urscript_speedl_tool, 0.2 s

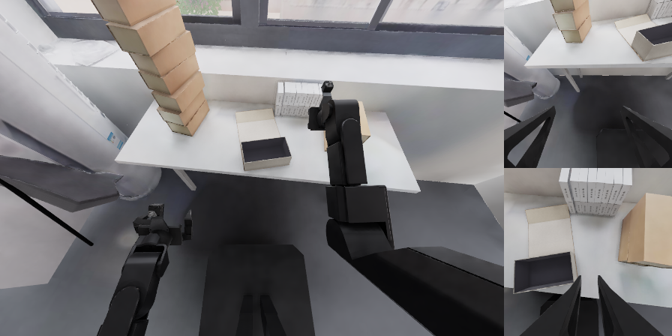R 227 415 429, 1 81 59, 100 -1 0, 24. L -251 502 126, -10 56 82, 99 16 2, 99. Base. Camera 650, 0 86 50, 100 0 0

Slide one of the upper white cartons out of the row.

speedl(in_tool([0.000, 0.000, 0.000, 0.00, 0.00, 0.00]), a=5) # right
rq_move(191) # right
speedl(in_tool([0.000, 0.000, 0.000, 0.00, 0.00, 0.00]), a=5) # left
rq_move(3) # left
set_base([0.048, 0.015, -0.01])
